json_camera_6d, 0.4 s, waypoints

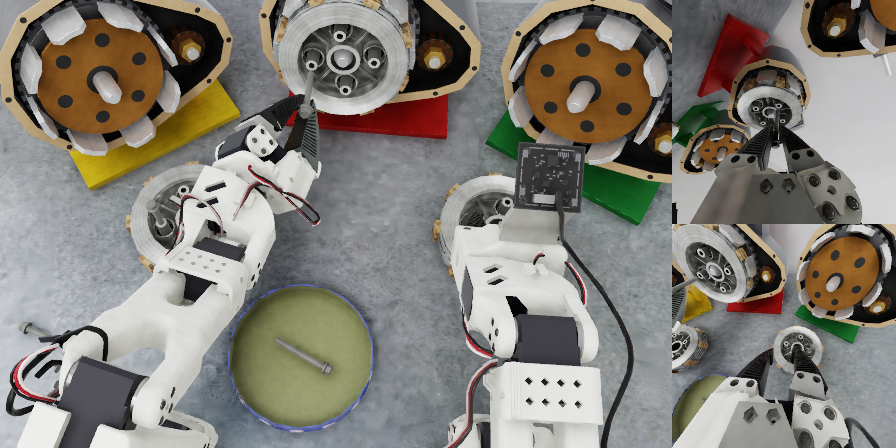R 126 -4 495, 3 -43 90, 100 7 0, 22. L -35 -100 511, 31 -82 49, -66 -55 -51, 4. Camera 567, 1 -42 -91
{"right": {"position": [0.126, -0.004, 0.495], "rotation": [0.066, -0.902, -0.427, 0.997, 0.075, -0.002], "gripper": 0.022}, "left": {"position": [-0.035, -0.100, 0.511], "rotation": [-0.682, 0.167, 0.712, -0.664, -0.549, -0.508], "gripper": 0.004}}

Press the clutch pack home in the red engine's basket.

{"right": {"position": [0.083, -0.085, 0.517], "rotation": [-0.011, -0.756, -0.654, 0.996, -0.065, 0.058], "gripper": 0.001}, "left": {"position": [-0.015, -0.063, 0.509], "rotation": [-0.919, -0.168, 0.356, -0.127, -0.730, -0.672], "gripper": 0.000}}
